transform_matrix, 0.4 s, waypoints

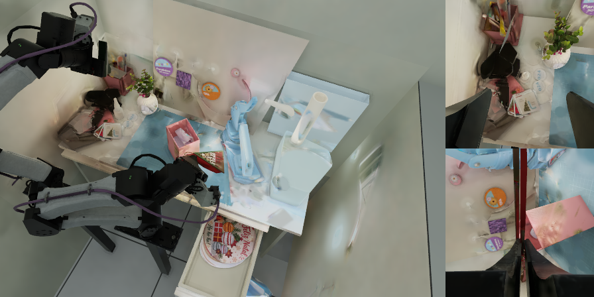R 187 -251 217, 84 -31 -45, -45 8 -89, 4. L 340 151 308, 81 7 -58, 8 -100 0, 87. Camera -215 -409 958, 54 10 -84, 33 -94 9
right matrix: -0.312 -0.450 0.837 0.187 -0.947 0.080 -0.310 -0.251 0.072 -0.890 -0.451 0.217; gripper: 0.004
left matrix: 0.578 0.080 0.812 0.340 0.045 -0.997 0.066 0.151 0.815 -0.002 -0.580 0.308; gripper: 0.087

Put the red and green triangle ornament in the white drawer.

right matrix: -0.281 -0.506 0.816 0.077 -0.952 0.039 -0.304 -0.353 0.122 -0.862 -0.493 0.173; gripper: 0.000
left matrix: 0.579 0.080 0.812 0.340 0.045 -0.997 0.066 0.151 0.814 -0.002 -0.581 0.308
